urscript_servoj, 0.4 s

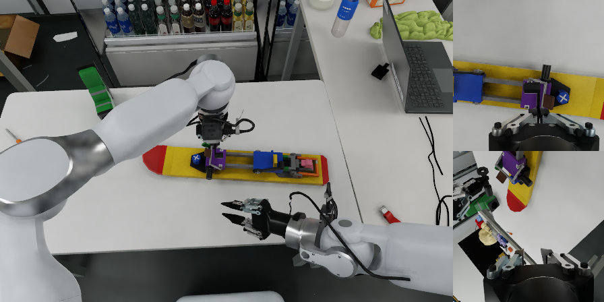R joints 31 31 -92 130 -160 8 -3, 386 33 181, 38 83 -42, -67 -7 -74, 28. L joints -37 -75 81 -65 2 -38 70, 590 59 131, 10 1 -99, -3 100 1, 4. Camera 168 37 896, 47 -1 -88, -3 -100 0
servoj([0.5337, 0.5329, -1.6054, 2.2627, -2.7894, 0.1437, -0.0572]) # right
rq_move(175) # right
servoj([-0.6443, -1.3025, 1.4171, -1.1405, 0.0345, -0.6678, 1.2207]) # left
rq_move(244) # left

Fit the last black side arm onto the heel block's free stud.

servoj([0.5801, 0.5475, -1.6576, 2.2630, -2.7688, 0.1324, -0.0862]) # right
rq_move(174) # right
servoj([-0.6874, -1.2591, 1.4618, -1.2452, -0.1204, -0.6066, 1.2956]) # left
rq_move(255) # left
